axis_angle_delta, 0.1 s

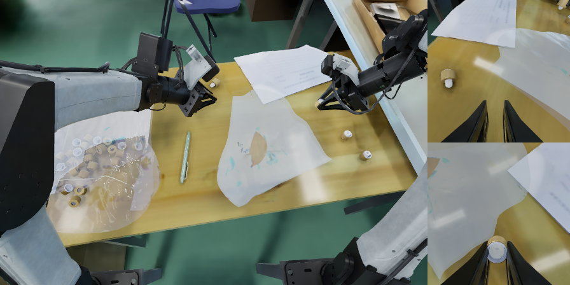R 390 -298 81, 10 57 -82, 95 -31 -10, 21. L 425 -10 71, 31 -74 -59, -88 -45 11, 19. Camera 52 12 551, 45 -5 -89, -5 -100 3

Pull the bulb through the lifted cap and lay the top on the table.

right position: -1.6 4.2 2.5; rotation: 0.76 -0.41 0.50 7.8; gripper: 0.0
left position: -2.2 -0.6 2.0; rotation: -0.61 -0.66 -0.43 7.7; gripper: 1.9
